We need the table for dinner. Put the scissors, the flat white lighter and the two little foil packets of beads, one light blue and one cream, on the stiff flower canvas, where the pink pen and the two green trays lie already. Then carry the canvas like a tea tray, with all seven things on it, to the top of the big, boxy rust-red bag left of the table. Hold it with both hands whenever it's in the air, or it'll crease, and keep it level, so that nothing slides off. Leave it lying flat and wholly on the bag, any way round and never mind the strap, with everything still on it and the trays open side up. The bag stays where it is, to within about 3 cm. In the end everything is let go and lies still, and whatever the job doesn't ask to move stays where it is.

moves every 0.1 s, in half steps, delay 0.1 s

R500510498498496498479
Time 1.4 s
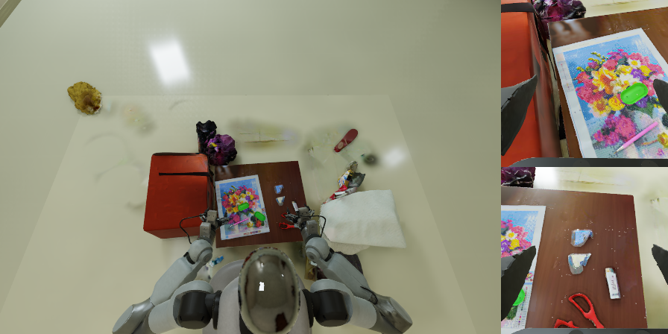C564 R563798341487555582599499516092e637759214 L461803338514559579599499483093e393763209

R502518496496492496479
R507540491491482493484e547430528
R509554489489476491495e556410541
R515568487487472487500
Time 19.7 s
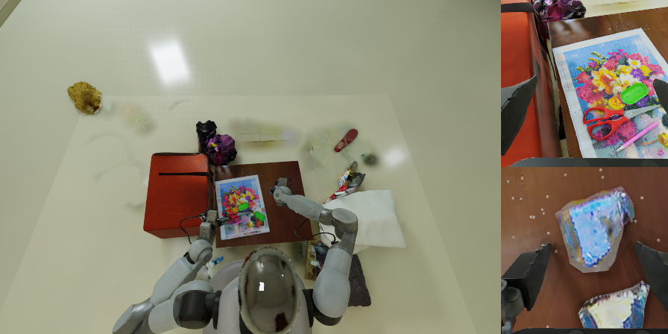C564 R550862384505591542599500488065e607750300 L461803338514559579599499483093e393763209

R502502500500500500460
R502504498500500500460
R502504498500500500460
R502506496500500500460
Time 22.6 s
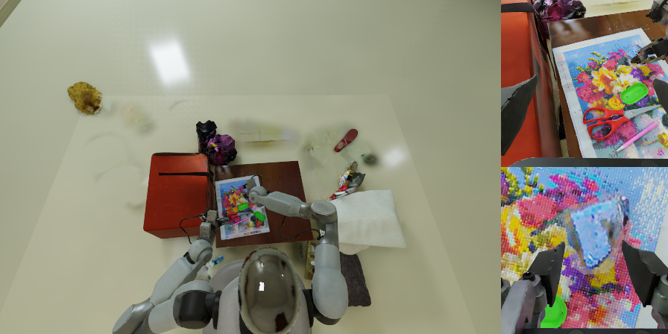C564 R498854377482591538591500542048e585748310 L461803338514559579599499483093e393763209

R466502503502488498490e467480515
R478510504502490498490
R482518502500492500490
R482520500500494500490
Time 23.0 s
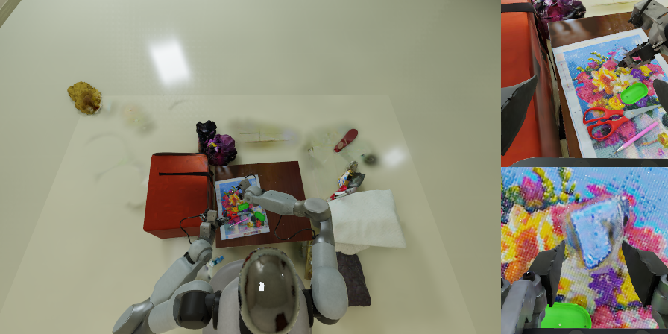C564 R491855377479591537586500550048e579746313 L461803338514559579599499483093e393763209

R484518497500494498490
R488514497e478492506
R494508501e487488507
R500508504
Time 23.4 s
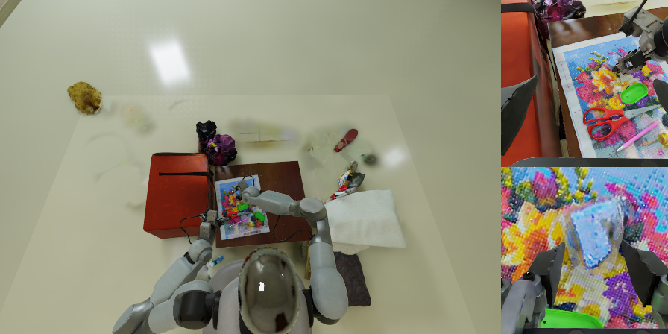C564 R487858376478591535585500553048e575746313 L461803338514559579599499483093e393763209

R500512504502498500490
R498516502
R498518500
R500510500500500500518
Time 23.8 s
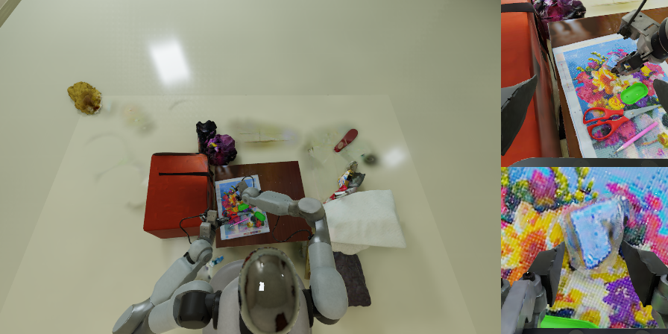C564 R487860377478591536584499554048e573746313 L461803338514559579599499483093e393763209

R502504500500500500518
R502504500500500500516
R502502500500500500507
hold
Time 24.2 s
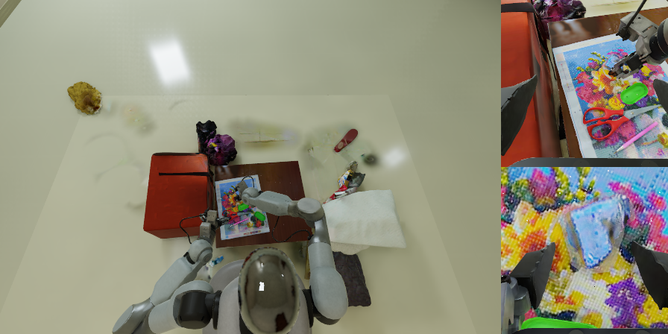C564 R487861377478591536584499554064e573747313 L461803338514559579599499483093e393763209

hold
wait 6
R504488500
R506474499500504500500
R526458498500510500500
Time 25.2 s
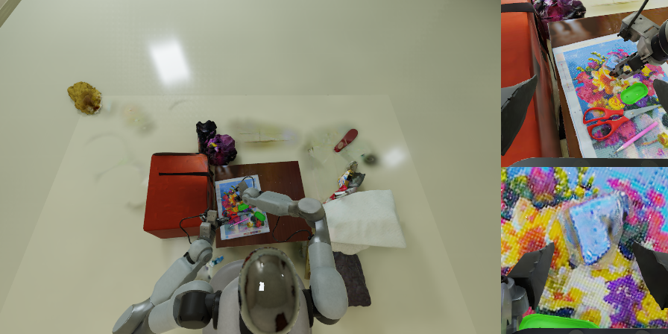C564 R488860376478591536585499553065e575746313 L461803338514559579599499483093e393763209

R540450494500514500500
R557464491500514500500
R561480486500512502500
R559490485500510502500
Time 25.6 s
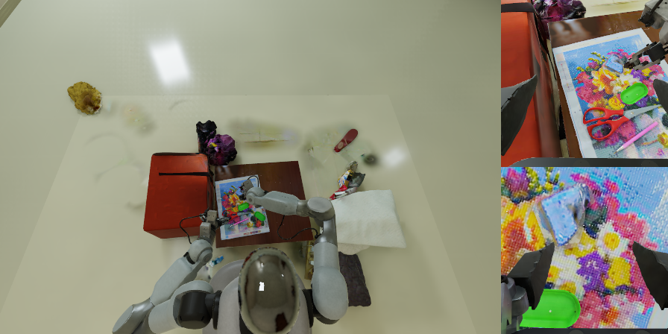C564 R498853375482591538589499545065e584743313 L461803338514559579599499483093e393763209

R561494486500510500500
R561494484498510500500
R567496484500512502500
R567496486500512502500
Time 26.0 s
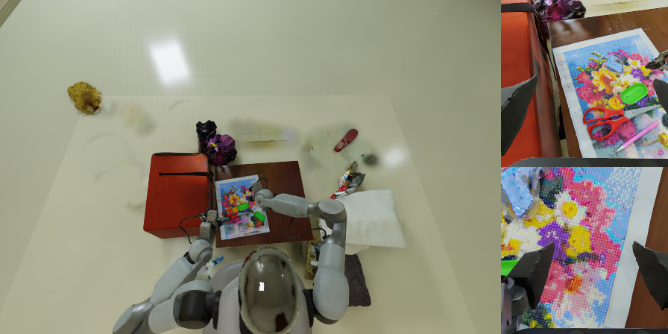C564 R511853373485591539593499538065e595742310 L461803338514559579599499483093e393763209

R567498484500512500500
R565498486500512500500
R567500482498512500500
R571500482498512500500
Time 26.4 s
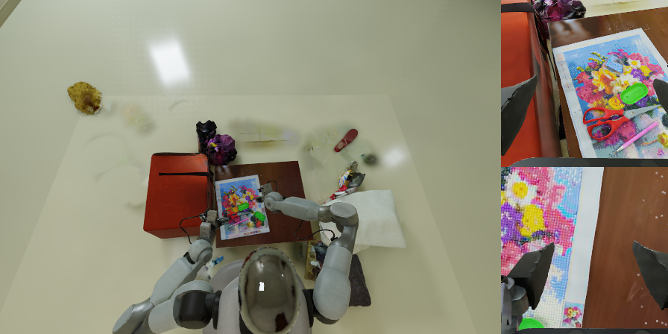C564 R525852370488590541596499529065e606740305 L461803338514559579599499483093e393763209

R569498484500510500500
R569500484500512500500
R567500484500512500500
R561500484498510500500
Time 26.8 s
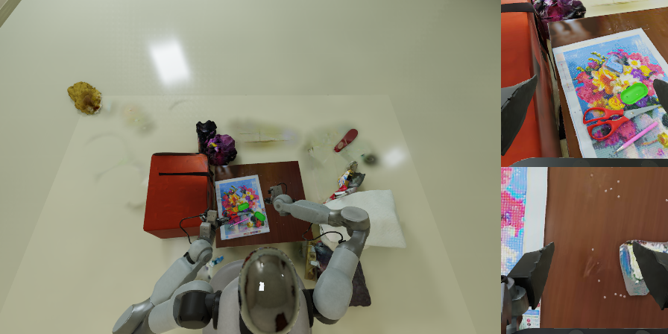C564 R539852368491590542598499521065e615739299 L461803338514559579599499483093e393763209

R541500488498506500500e528506475
R529504491500506500500e520512478
R526508494500506500500
R526508496500506500500
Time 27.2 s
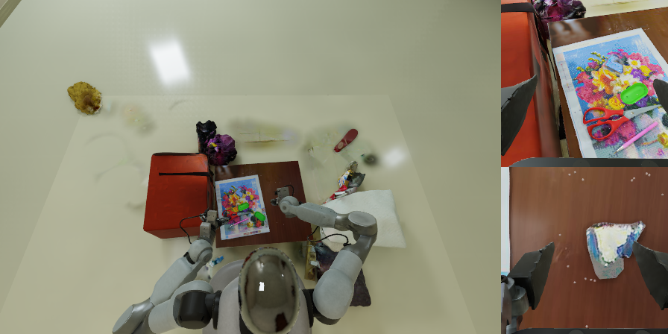C564 R548853365494591542599499516065e621739295 L461803338514559579599499483093e393763209

R522506498500506500500
R516504497
R514504497500504500500
R510506499
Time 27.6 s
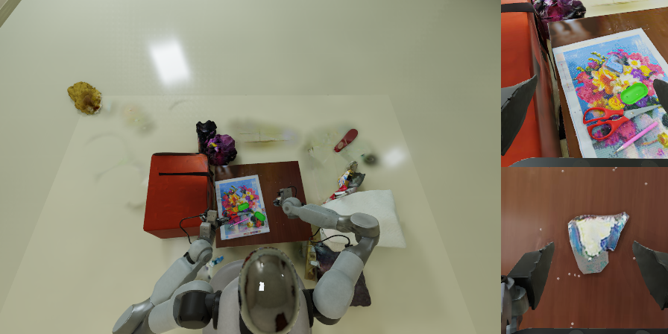C564 R553854365495591542599499513065e623740293 L461803338514559579599499483093e393763209

R508510497500504500500
R508512499
R508510499
R504506502
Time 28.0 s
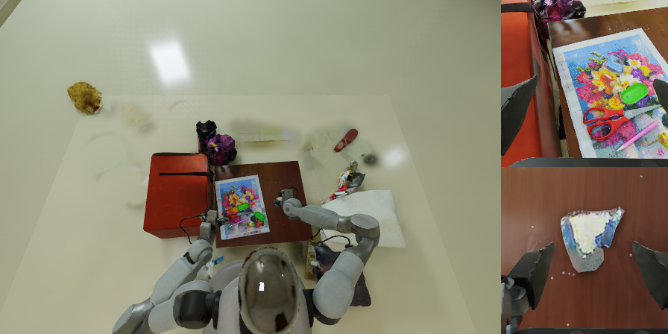C564 R554856364496591542599499511065e623740292 L461803338514559579599499483093e393763209

hold
hold
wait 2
R498506500
R498512500
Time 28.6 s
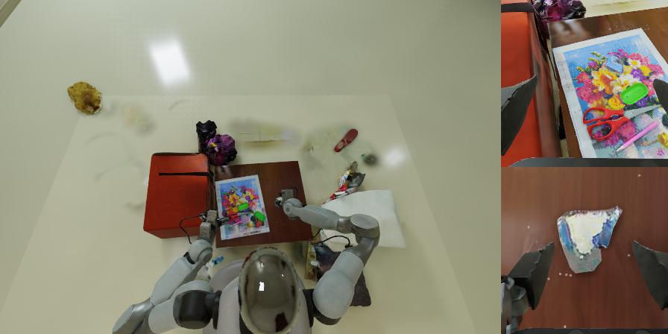C564 R555857365496591542599499511065e623741292 L461803338514559579599499483093e393763209

R498514500
R500514500
R498514500
R500516500
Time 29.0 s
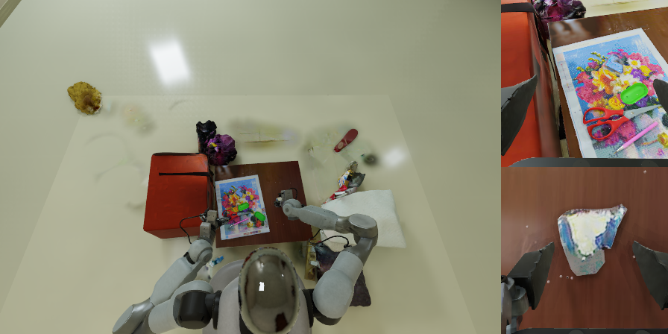C564 R554859365496591542599499511065e622742293 L461803338514559579599499483093e393763209

R500512500
R502508500
R500506500
R498506500
